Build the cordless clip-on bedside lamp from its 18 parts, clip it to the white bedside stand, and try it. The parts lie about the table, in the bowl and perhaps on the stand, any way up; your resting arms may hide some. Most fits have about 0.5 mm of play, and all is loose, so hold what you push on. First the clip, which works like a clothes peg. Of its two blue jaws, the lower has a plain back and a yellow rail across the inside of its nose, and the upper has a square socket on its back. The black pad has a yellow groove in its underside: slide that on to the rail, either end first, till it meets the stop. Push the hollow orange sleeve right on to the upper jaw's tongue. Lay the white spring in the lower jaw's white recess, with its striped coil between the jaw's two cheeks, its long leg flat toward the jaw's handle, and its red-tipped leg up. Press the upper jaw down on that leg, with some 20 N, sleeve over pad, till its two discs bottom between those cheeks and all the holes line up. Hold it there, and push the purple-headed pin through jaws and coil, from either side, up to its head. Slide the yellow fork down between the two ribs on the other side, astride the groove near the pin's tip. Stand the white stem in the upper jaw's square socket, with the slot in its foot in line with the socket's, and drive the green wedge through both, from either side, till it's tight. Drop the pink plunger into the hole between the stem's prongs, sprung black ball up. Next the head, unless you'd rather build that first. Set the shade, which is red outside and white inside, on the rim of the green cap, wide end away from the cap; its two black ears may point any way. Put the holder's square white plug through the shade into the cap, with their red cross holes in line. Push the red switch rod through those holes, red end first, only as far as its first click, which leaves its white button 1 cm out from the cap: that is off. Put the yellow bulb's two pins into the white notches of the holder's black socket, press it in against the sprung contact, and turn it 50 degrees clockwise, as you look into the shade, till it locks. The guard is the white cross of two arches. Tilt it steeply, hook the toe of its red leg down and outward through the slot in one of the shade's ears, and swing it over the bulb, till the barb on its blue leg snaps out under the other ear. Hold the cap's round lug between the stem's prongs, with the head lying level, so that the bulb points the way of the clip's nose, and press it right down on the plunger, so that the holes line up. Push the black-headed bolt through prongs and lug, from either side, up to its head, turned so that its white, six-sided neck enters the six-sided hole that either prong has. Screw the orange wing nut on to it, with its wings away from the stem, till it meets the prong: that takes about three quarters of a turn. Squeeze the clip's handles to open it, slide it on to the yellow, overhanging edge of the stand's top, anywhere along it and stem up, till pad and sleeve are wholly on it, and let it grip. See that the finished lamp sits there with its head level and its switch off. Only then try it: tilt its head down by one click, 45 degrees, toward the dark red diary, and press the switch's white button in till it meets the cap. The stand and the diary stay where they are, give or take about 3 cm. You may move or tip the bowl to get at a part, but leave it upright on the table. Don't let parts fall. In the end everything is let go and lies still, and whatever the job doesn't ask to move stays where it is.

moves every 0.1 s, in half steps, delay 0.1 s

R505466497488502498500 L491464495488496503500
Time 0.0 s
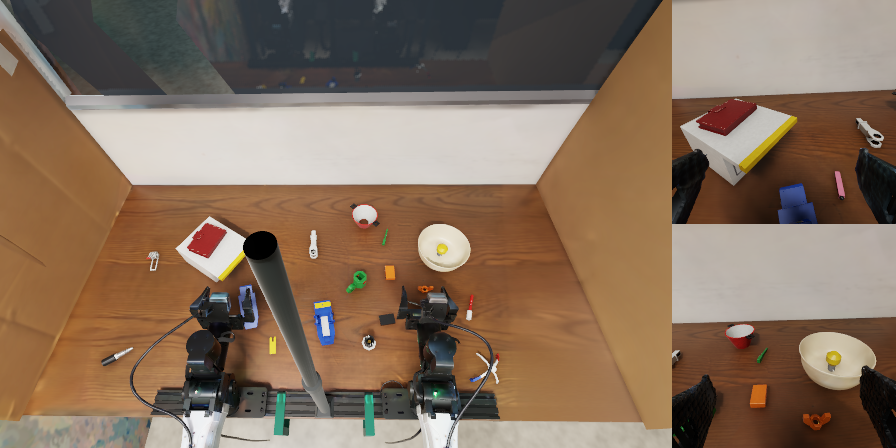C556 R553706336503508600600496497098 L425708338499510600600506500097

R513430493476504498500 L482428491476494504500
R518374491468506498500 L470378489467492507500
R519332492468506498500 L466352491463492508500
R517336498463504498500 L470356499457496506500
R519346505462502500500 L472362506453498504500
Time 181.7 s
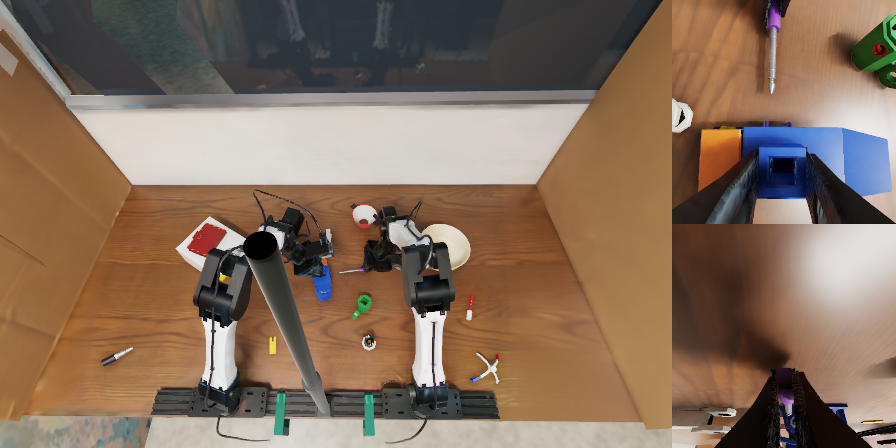C556 R520751371459591493514499401012 L485742366558581491515478403027

L440602485493502541490
L438602484493502541490
L438600484493502541490
L440600482493502541490
L440600482493502541490
L440600482492502542490
L440600482492502542490
L438600484493502541490
L438600484493502541490
L440600482493502541490
R488498496 L440600482493502541490
R478498492500500503490 L440600482492502542490
R475496490 L440600482492502542490
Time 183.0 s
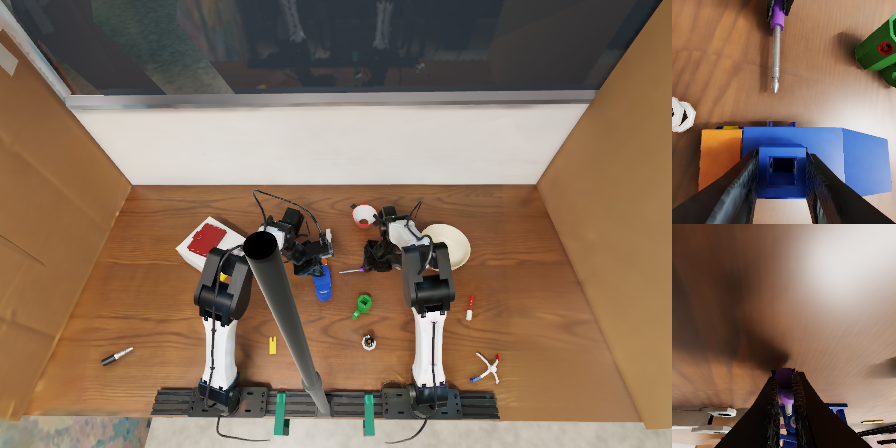C556 R519751372459591493514499401012 L484742366558581491515478403027

R476496488 L438600484493502541490
R478498482 L438600484493502541490
R481502479 L440600482493502541490
R480506477 L440600482493502541490
R480508474 L440600482492502542490
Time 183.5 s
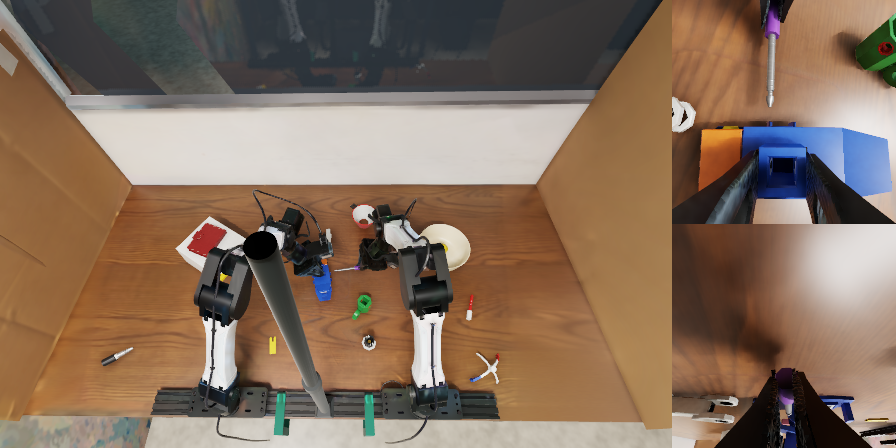C556 R515749372458591496514502401012 L484742366558581491515479403027

R483510471494500501490 L440600482492502542490
R488512473494500501490 L440600482493502541490
R494512475493500499490 L438600484493502541490
R499512476493502499490 L440600482492502542490
R500512477493500499490 L440600482492502542490
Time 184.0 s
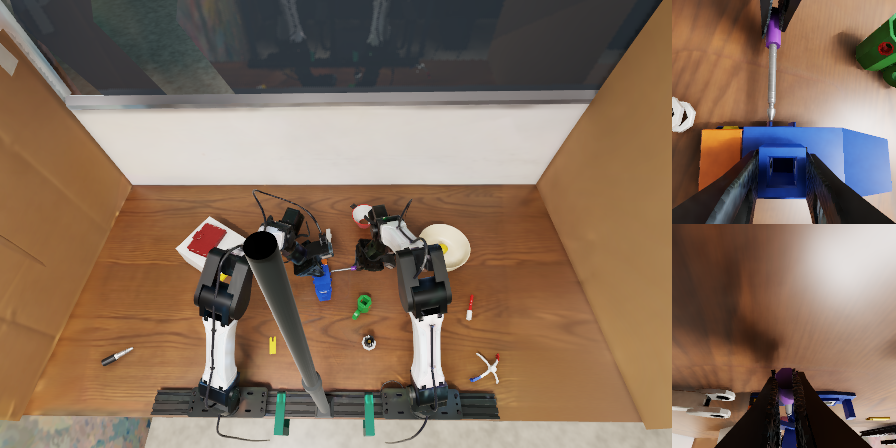C556 R513748372458591496515503401012 L484742366558581491515479403027

R500512477493500499490 L438600484493502541490
R500512477493500499490 L438600484493502541490
R498510480 L440600482492502542490
R497506488 L440600482492502542490
R498502493 L438600484493502541490
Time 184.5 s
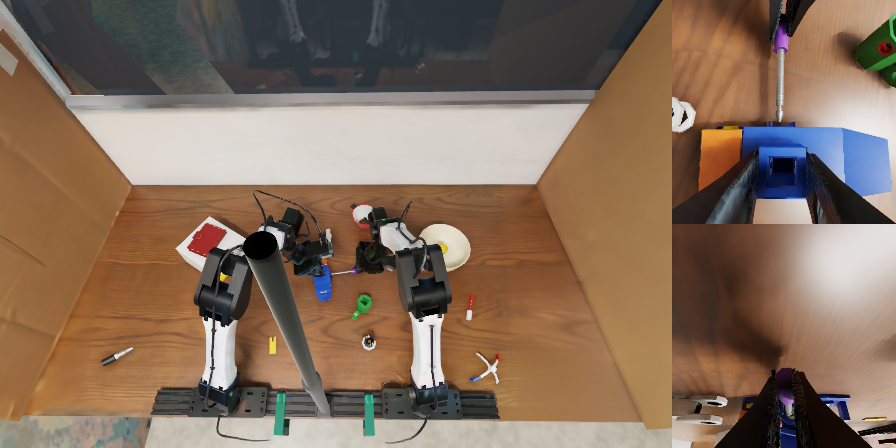C556 R513750369458591494515500401012 L484742366558581491515479403027

L440600482493502541490
L440600482493502541490
L440600482492502542490
L440600482492502542490
R493500499 L438600484493502541490
R487500497 L438600484493502541490
R483500496 L440600482492502542490
R481500498 L440600482492502542490
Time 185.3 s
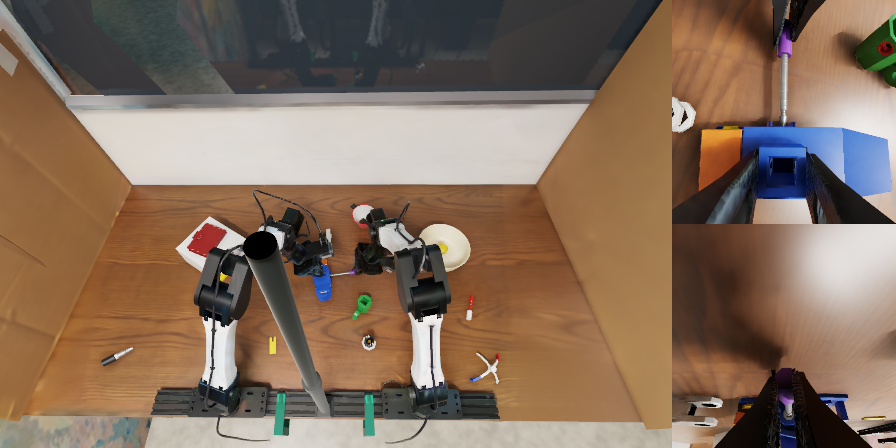C556 R512750368459591493515499401012 L484742366558581491515479403027

R482500501 L438600484493502541490
R480500499500500503490 L438600484493502541490
R486502499 L440600482493502541490
R490502500 L440600482492502542490
R494502501 L440600482492502542490
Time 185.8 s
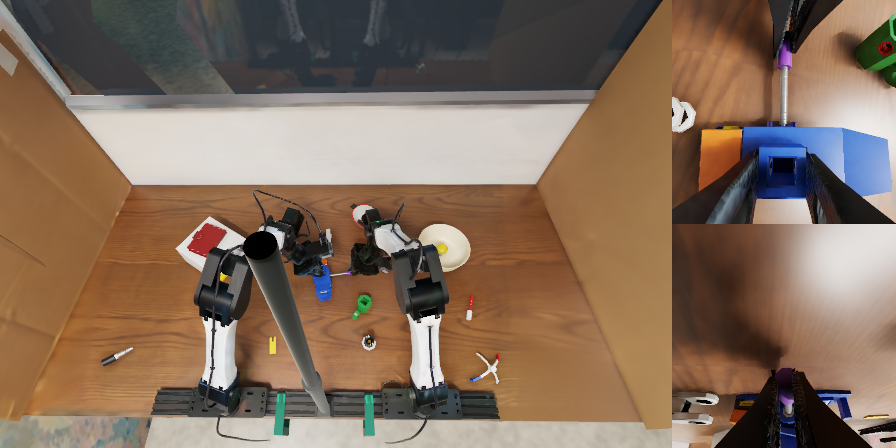C556 R509750368458591493514499401012 L484742366558581491515479403027

R494502501 L440600482493502541490
R494502501 L440600482493502541490
R494502501 L440600482492502542490
R494502501 L440600482492502542490
R494502501 L440600482493502541490
R496500499 L440600482493502541490
R496500499 L440600482492502542490
L440600482492502542490
L440600482492502542490
L440600482493502541490
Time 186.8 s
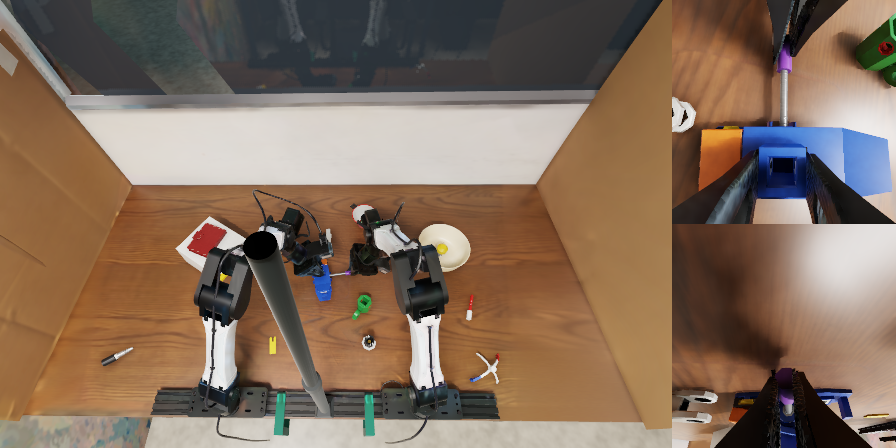C556 R508750368458590494515500401012 L484742366558581491515479403027

R493500499 L440600482493502541490
R483500496 L440600482492502542490
R474500497 L438600481492502542490
R468500495 L440600482493502541490
R473500496 L440600482493502541490
R473500496 L438600481492502542490
R474500497 L440600482492502542490
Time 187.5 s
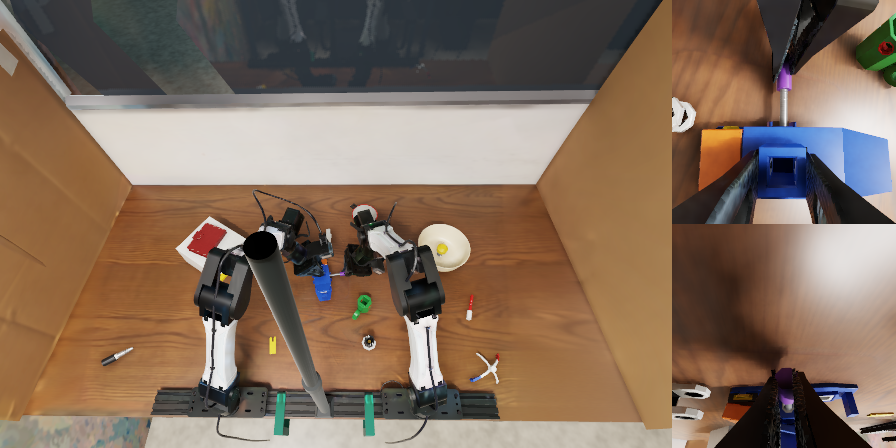C556 R503750367458590494515500401012 L484742367558581491515479403027

R473500496 L440600482492502542490
R473500496 L440600482492502542490
R471500497 L440600482493502541490
R471500497 L440600482493502541490
R470500496 L440600482492502542490
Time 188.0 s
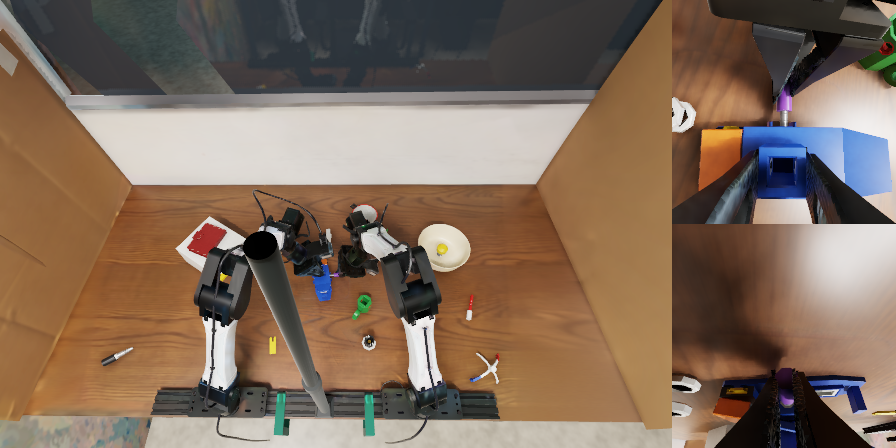C556 R498750367458590494514500401012 L484742367558581491515479403027

R474500497 L464560494498502524490
R477498497499498502490 L491518505502500507490
R478498498 L491520505501500508490
R478498498 L489522504501500508490
R487500500 L488522506502500510490
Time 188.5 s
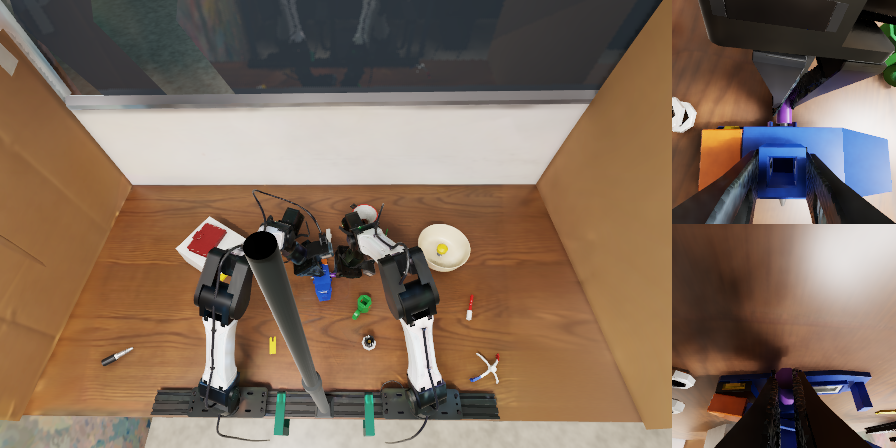C556 R496750366458590495514501401012 L484742367558581491515479403027

R487500500 L489522504502500510490
R487500500 L488522506502500510490
R487500500 L489522504502500510490
R486498502 L489522504502502510490
R488498503 L488522506502500510490
R492498504 L488522506502500510490
R493500502 L488522506502500510490
R493500502 L489522504502502510490
